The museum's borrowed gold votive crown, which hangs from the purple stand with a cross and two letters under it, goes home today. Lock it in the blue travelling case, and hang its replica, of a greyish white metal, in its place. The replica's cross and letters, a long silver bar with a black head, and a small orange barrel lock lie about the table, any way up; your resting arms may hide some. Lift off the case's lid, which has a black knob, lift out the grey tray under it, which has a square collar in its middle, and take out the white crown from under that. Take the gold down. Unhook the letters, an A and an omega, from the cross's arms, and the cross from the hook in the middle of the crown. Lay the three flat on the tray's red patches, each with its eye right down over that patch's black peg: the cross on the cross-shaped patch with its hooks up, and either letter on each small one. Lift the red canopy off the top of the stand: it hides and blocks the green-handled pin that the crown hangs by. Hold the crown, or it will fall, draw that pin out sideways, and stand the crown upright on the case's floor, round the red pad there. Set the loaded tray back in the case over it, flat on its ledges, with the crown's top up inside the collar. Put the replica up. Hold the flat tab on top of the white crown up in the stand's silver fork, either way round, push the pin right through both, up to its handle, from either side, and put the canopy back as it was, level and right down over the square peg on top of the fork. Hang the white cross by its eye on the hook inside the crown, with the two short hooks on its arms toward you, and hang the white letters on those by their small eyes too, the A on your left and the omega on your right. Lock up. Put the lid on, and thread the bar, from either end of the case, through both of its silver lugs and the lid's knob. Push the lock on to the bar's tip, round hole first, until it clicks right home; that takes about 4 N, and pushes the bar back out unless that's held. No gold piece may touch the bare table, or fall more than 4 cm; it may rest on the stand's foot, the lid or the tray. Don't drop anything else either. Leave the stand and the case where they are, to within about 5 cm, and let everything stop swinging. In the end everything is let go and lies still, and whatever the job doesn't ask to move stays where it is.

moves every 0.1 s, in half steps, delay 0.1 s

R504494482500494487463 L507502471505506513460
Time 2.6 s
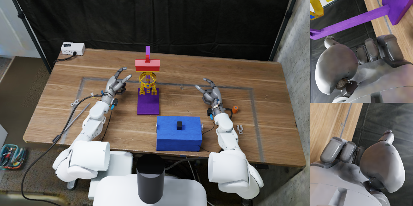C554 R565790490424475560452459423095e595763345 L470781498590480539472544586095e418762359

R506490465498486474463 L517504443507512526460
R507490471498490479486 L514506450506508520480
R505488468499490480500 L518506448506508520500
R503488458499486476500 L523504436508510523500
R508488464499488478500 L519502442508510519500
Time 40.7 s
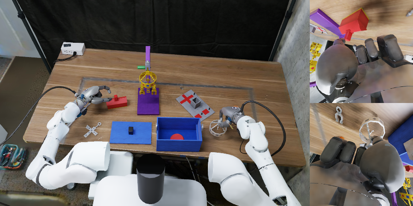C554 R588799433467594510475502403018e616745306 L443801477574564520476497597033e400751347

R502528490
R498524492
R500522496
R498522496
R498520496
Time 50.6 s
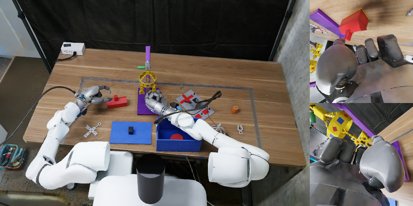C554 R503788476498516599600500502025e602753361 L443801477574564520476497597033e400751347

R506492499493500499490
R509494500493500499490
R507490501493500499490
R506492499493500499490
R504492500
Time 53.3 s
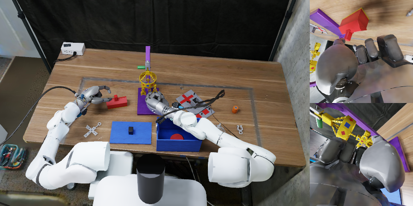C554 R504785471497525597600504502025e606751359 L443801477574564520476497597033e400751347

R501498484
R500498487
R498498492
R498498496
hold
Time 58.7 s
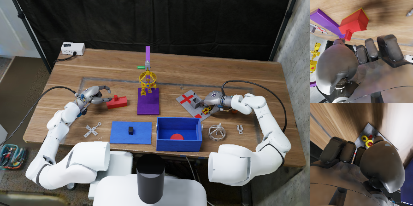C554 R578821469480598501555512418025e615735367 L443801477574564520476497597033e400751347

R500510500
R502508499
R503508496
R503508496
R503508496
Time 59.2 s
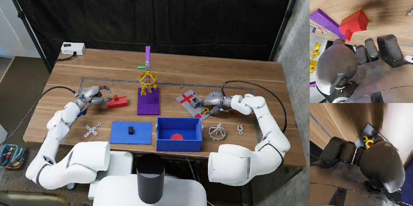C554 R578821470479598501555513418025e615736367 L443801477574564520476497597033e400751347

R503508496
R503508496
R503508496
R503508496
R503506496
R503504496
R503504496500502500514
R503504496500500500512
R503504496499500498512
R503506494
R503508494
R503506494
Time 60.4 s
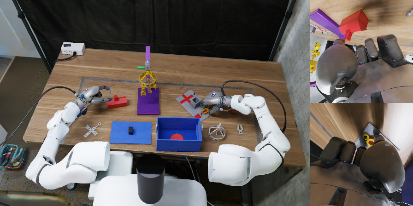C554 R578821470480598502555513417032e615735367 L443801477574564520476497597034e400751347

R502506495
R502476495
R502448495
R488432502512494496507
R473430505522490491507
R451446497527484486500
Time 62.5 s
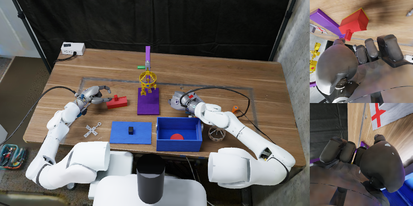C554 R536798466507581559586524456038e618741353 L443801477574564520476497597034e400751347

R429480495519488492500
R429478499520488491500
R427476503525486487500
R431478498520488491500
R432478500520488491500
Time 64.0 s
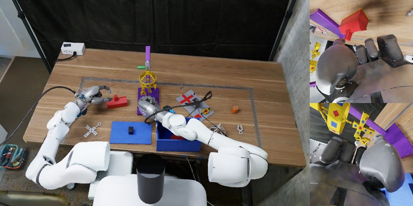C554 R495791466504538592599507493038e600753363 L443801477574564520476497597034e400751347

R477488508511494494500
R480488509511494494500
R481490508510494497500
R481488508510494497500
R483490507509494495500
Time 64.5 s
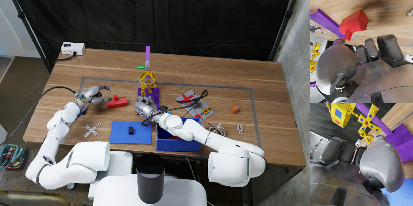C554 R491790467501530595600502498038e598754365 L443801477574564520476497597034e400751347

R486488507507496496500
R489488506
R493490504
R497492504
R497492504
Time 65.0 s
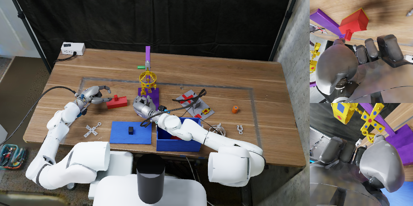C554 R489789468500527596600500500038e597754366 L443801477574564520476497597034e400751347

R497492504
R499494503
hold
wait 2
R500502513496498497500
R501506524494494494500
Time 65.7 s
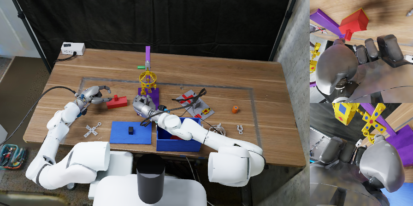C554 R488789468499527596600500501038e597753367 L443801477574564520476497597034e400751347

R505502522497498495500
R505500518
R499506514
R500508518
R500506518
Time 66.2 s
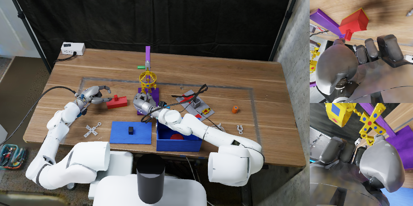C554 R489790473498529596600498502038e596752370 L443801477574564520476497597034e400751347

R500504513
R500500509500500500461
R500500504500500500461
R500500500500500500478
R500500500500500500478
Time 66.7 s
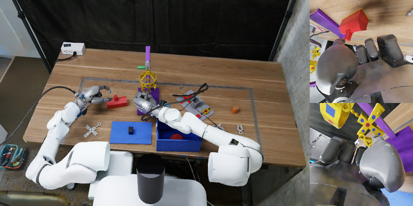C554 R489790475499529596600497502025e595752371 L443801477574564520476497597034e400751347

R500500500500500500478
R499500498
R496498497496500502490
R494498497
R494496497496500502490
R494496497
R495494498496500502490
R494494497495500503490
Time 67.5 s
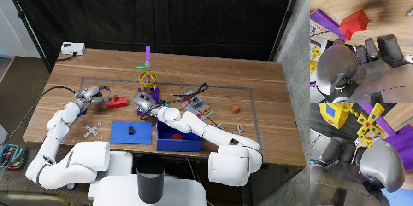C554 R488790474498532595600499502025e594752371 L443801477574564520476497597034e400751347

R494494497
R495496498
R497498499
hold
hold
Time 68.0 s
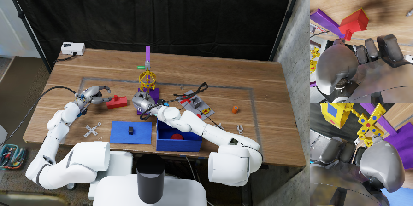C554 R487790474498534594600500502025e594752371 L443801477574564520476497597034e400751347

R499498498499500503490
R498496496497498504490
R498496496
R501498497497498504490
R502498495
R503498494499498503490
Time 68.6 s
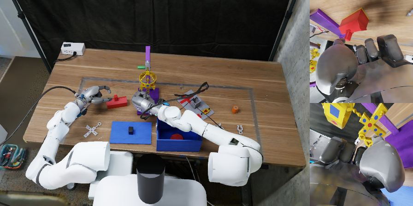C554 R486789473496535593600502504025e595752371 L443801477574564520476497597034e400751347

R502496487
R503494485
R501492481
R502494483
R502498487
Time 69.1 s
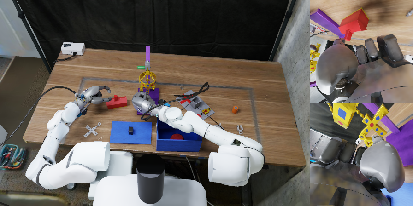C554 R487787470494535593600503505025e597751370 L443801477574564520476497597034e400751347

R503500489
R502500487
R501500486
R501500486
R502502490
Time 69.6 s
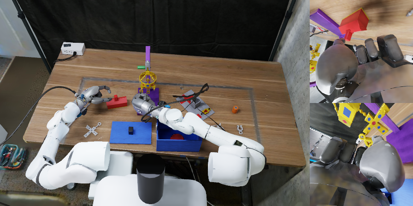C554 R487786468494535593600503505025e598751368 L443801477574564520476497597034e400751347

R502504495
R504504498
R504504498
hold
hold
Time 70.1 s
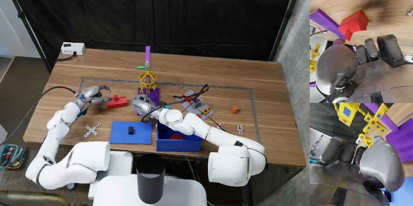C554 R487786467495535593600503504025e599751367 L443801477574564520476497597034e400751347

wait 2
R521506489486508507490
R544512477473516514490
R559514478470518516490
R563514482470518516490
R569516493469518514490
R570518499470518516490
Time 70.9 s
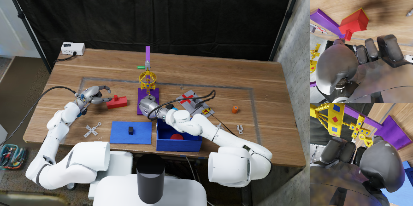C554 R499790462501557582598515489025e604751362 L443801477574564520476497597034e400751347

R573518505472518515490
R574520506470518516490
R576520507469518514490
R579522508471518513490
R551514507483512507490
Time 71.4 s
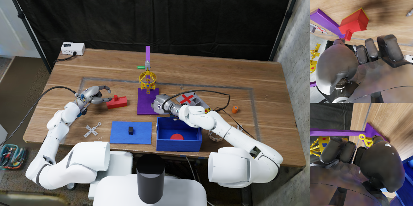C554 R515796461502578563592523470025e611747357 L443801477574564520476497597034e400751347

R550516505481512508490
R556520500473514514490
R554514508483512507490
R554514508483512507490
R557522501473514514490
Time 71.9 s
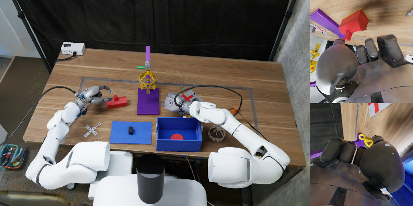C554 R527800461500588548587524456025e615743356 L443801477574564520476497597034e400751347

R552518509481512508490
R553516510483512507490
R556518504475514513490
R578526511469520514490
R579526512469520514490
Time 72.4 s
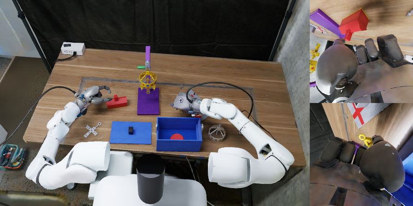C554 R540805460494596527578521442025e618740356 L443801477574564520476497597034e400751347

R574526508469520514490
R574526506471518513490
R548516506484512508490
R540516506486510507490
R531516499482510509490
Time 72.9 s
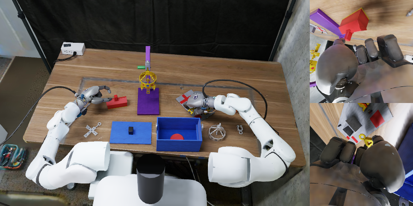C554 R555811461486599506568514428025e618738358 L443801477574564520476497597034e400751347

R537520501481512508490
R523512501488508507490
R516512501489506506490
R514512501489506506490
R514512501491506505490
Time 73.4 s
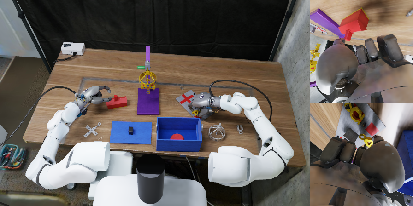C554 R561815460479598495561509422025e617737361 L443801477574564520476497597034e400751347

R513510502493504504490
R510510502491504505490
R510508502491504505490
R512508501493506504490
R505506502
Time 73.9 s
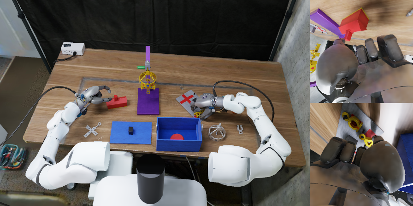C554 R564817460475596489558505419025e615737364 L443801477574564520476497597034e400751347

hold
hold
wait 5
R502502499497498499490
R502506499
R502506499
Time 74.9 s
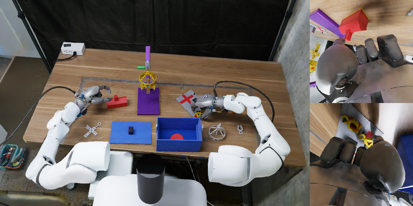C554 R564818460475596487557504418025e615738365 L443801477574564520476497597034e400751347

R499506498
R499508498
R499514498
R499516498
R499514498
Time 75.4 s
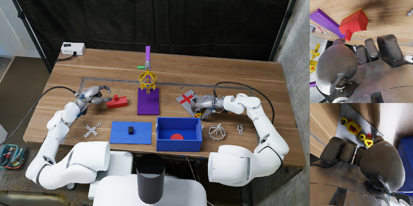C554 R565821460475596487557503418025e614738365 L443801477574564520476497597034e400751347

R500508500
R500504500
R501504497
R501504497
R501504497
R501504497
R501504497
R501504497
R501504497
R501502497
R501500497
R501500497500500500514
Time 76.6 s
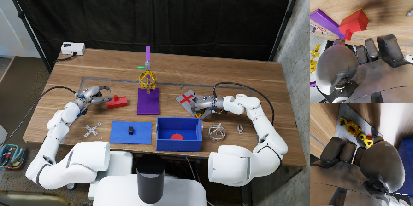C554 R564822460475596487557504418025e613738366 L443801477574564520476497597034e400751347

R501500497500500500512
R501500497500500500512
R502502495
R502502495
R500502496
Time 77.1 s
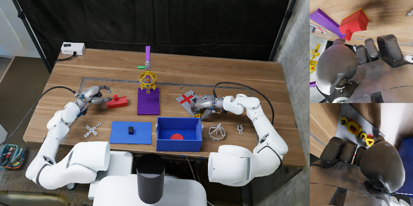C554 R564821460475596487557504418032e614738366 L443801477574564520476497597034e400751347

hold
R501474497
R502444499
R490434512512496496500
R481440519523494492500
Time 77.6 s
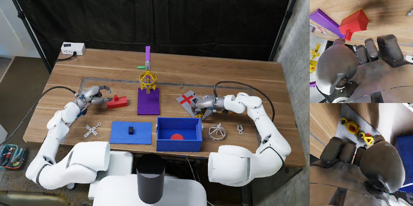C554 R565817458476596486558502418032e616737363 L443801477574564520476497597034e400751347

R464458512528488489500
R456466510533486485500
R446466508535484486500
R440466507534484487500
R438466508534484487500
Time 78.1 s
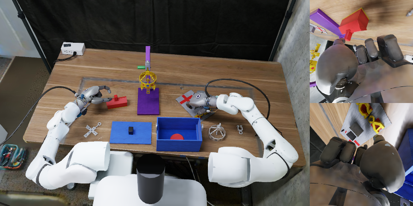C554 R557809461490599509567513427032e620736357 L443801477574564520476497597034e400751347

R438464510535484486500
R435464510534486487500
R433466506534486487500
R428468504534484487500
R425470504534484487500
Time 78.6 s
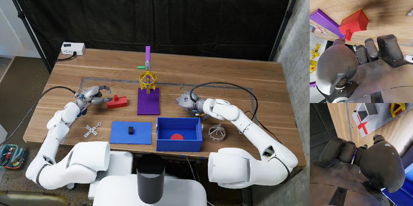C554 R544803463503593537578521441033e619739353 L443801477574564520476497597034e400751347

R423470505532484488500
R422472503532484488500
R425472504533484485500
R425472504531484486500
R426472505532484488500
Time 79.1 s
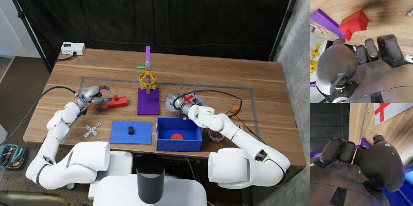C554 R529798465510577563588523459033e614745353 L443801477574564520476497597034e400751347

R428470509534484487500
R429472506533484485500
R429472506531484486500
R433472511532484488500
R438474510534484487500
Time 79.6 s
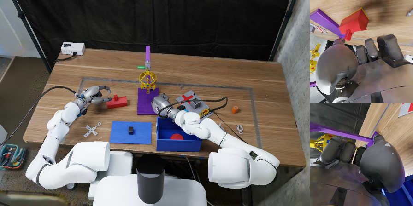C554 R513793466510555583596518477033e608751355 L443801477574564520476497597034e400751347

R442478510533484485500
R447482510528486485500
R464486508518490491500
R471486509517490493500
R473482510519490492500
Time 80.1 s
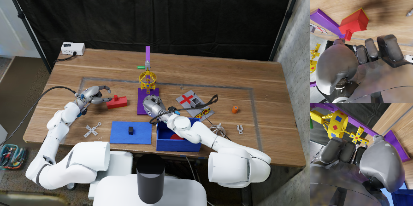C554 R502790468506533594599510491033e603754358 L443801477574564520476497597034e400751347

R473486510517492493500
R477486508513494495500
R481486508513494495500
R482486509515492494500
R482488509517492493500
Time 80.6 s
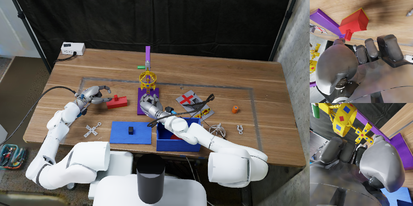C554 R498788470502520598600504497033e600755360 L443801477574564520476497597034e400751347

R484488508514492493500
R486490507511494494500
R490488507506496499500
R493490504e500492513
R495490503e502492512
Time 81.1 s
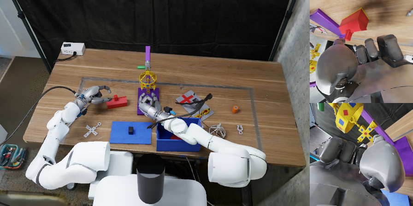C554 R495787470499511599600499502033e599755362 L443801477574564520476497597034e400751347

R497490504
R498490505
R498490505
R500492504
R499494503
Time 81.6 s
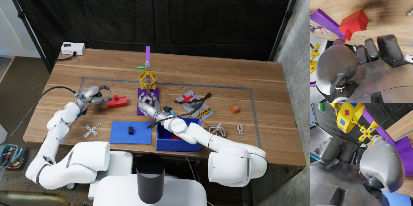C554 R495787471498511599600500502033e599754363 L443801477574564520476497597034e400751347

hold
hold
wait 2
R499504512503502501500
R501508522504502500500
R500510521
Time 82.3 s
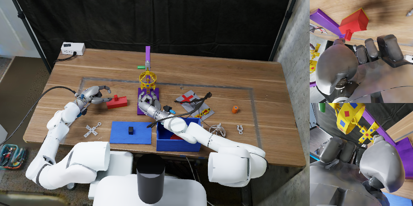C554 R495786472498510600600500502033e599754364 L443801477574564520476497597034e400751347

R499508516503502501500
R496504514
R498504513e497486524
R498502513e501482527
R499500514
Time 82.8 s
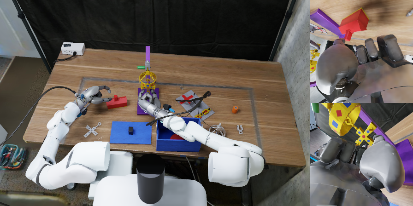C554 R495787477500508600600501500033e596754366 L443801477574564520476497597034e400751347

R500504513
R497504506500500500467
R496502500500500500467
R496500497500498500491
R496500497500498500491
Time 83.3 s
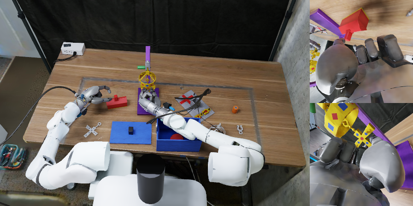C554 R495788479500508600600500500012e596752369 L443801477574564520476497597034e400751347

R497500499500500500491
hold
hold
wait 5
R501498497498500501491
R500498496496500500491
